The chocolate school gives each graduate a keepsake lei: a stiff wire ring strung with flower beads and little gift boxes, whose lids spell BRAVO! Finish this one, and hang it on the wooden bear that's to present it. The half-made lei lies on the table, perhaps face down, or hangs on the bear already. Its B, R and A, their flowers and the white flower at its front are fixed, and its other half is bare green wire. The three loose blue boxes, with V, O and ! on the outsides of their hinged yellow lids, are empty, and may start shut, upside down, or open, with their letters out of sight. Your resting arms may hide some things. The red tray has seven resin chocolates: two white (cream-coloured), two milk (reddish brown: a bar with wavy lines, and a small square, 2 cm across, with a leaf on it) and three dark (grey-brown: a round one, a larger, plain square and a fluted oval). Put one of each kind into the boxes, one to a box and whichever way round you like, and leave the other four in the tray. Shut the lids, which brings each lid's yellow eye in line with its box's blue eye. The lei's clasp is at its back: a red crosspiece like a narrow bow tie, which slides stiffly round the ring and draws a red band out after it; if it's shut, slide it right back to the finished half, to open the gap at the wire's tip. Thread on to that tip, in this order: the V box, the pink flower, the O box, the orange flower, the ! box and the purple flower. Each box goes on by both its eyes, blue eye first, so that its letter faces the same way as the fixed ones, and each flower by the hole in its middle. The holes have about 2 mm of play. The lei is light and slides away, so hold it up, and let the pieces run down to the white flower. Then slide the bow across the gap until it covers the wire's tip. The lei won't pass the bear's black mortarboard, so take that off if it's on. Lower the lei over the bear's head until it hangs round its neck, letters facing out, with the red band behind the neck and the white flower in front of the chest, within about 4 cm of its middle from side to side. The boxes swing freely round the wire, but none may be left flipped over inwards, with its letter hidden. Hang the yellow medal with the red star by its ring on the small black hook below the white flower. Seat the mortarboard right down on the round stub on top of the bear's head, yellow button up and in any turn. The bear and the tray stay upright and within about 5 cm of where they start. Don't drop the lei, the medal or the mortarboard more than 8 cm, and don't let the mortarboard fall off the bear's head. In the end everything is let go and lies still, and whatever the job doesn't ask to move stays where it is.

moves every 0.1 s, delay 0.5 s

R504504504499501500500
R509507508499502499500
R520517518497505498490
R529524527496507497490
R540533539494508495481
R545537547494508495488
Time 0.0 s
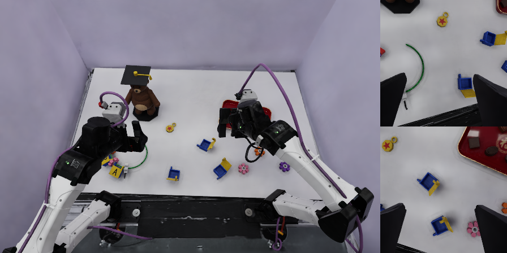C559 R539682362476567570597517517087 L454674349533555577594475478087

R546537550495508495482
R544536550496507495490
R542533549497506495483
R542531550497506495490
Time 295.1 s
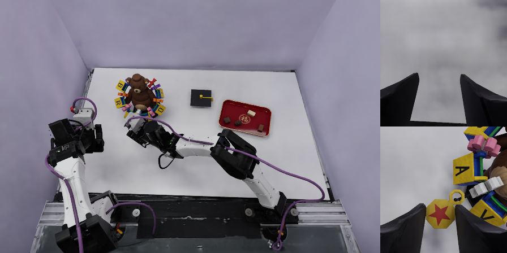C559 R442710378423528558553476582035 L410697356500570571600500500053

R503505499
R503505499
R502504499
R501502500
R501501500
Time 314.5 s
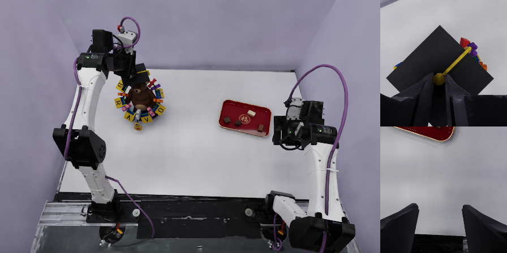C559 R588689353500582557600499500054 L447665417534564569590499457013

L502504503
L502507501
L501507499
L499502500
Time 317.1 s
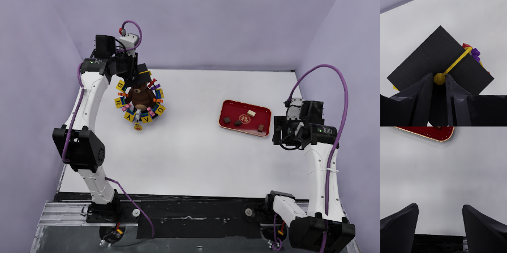C559 R588688353500582557600499500054 L447668420532561573591501459027

L503503497498502499500
L503503497498502499500
L503503497498502499500
L503503497
L502499498
L502496498
L501488498
L499480499
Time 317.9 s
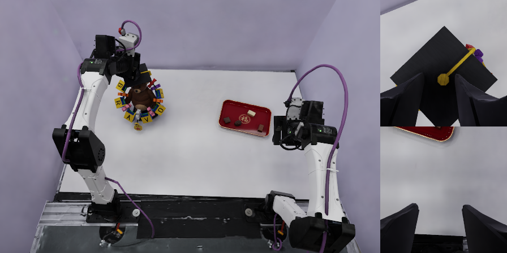C559 R588688353500582557600499500054 L447668420532560573591501459040

L495467494503499500500
L491454488505499500500
L487444482508499500500
L484436480511498501500
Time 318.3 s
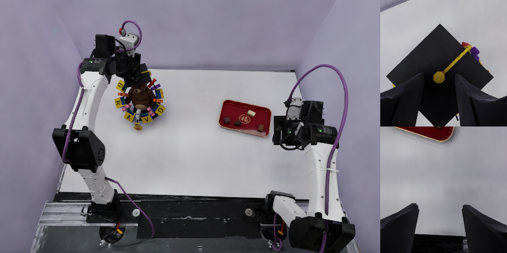C559 R588688353500582557600499500054 L448668418534562571591499458040

L482444483511498501500
L484450486511498502500
L488455492513499502500
L491460498514499502500
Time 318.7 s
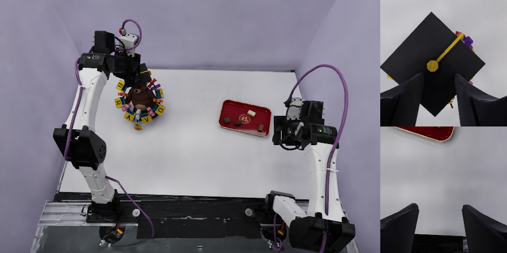C559 R588688353500582557600499500054 L448664413535567565590495457040

L492463503514499502500
L492464506515498502500
L492464507515498502500
L492464508516498501500
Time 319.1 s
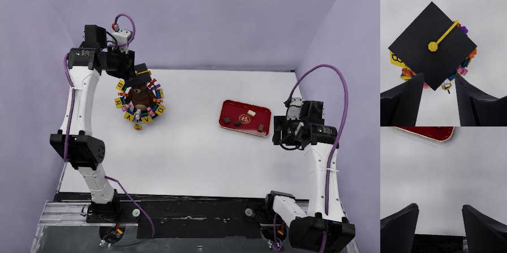C559 R588688353500582557600499500054 L445659407535569563590493458040

L492465508515498501500
L494469509514499501500
L497478510511499501500
L499492510506500501500
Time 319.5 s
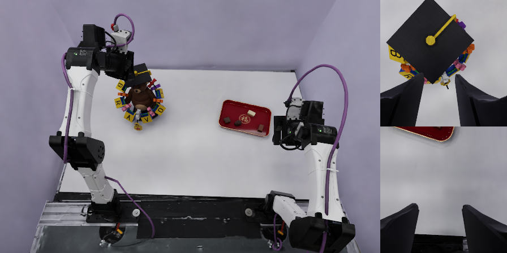C559 R588688353500582557600499500054 L445658406535570563590493457040

L499503508
L499507505
L499509503
L499510502497499501500
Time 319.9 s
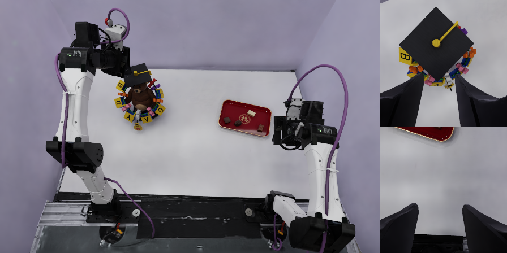C559 R588688353500582557600499500054 L444650406534563570591498458040

L499510502497499500500
L500510502497499500500
L501509502497500500500
L501508501
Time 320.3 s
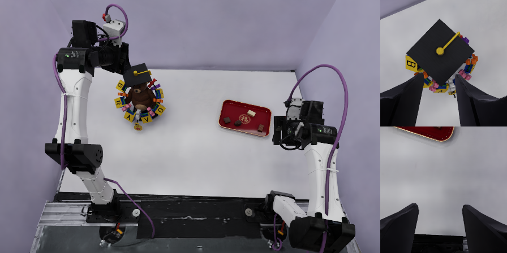C559 R588688353500582557600499500054 L444647408534559573590501457040

L501505500
L501502499
L501500498
L501500497
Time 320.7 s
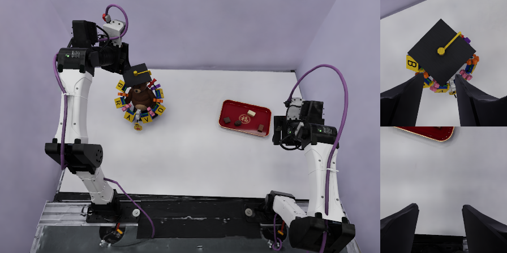C559 R588688353500582557600499500054 L443647408533559573591501458040

L501500498
L501500498
L501499498
L501499498
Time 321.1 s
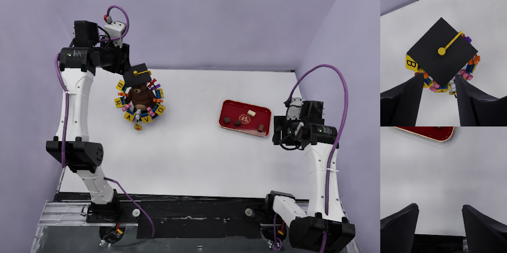C559 R588688353500582557600499500054 L443649409533561572591500458040

L501499498
L501499498
L501499498
L501499498
L500498499
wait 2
L501498500
L501498500
L501498500
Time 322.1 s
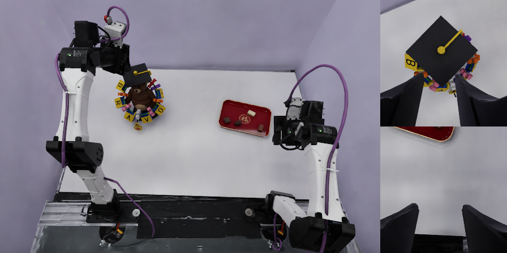C559 R588688353500582557600499500054 L443650408533561572591500458040

L500498500
L500498500
hold
L501498500
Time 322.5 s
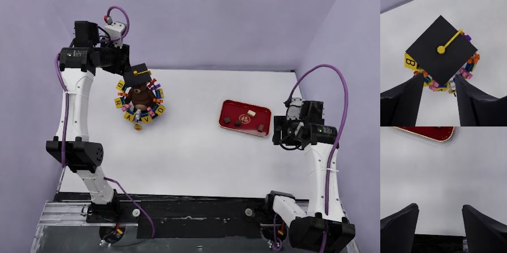C559 R588688353500582557600499500054 L443650408533561572591500458040

L500498500
hold
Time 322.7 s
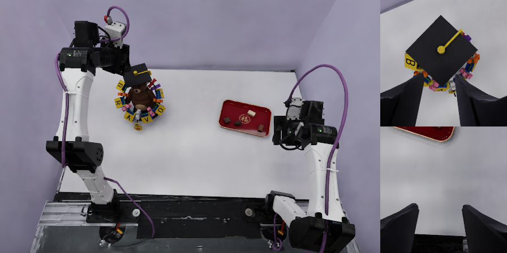C559 R588688353500582557600499500054 L443650408533561572591500458040

done
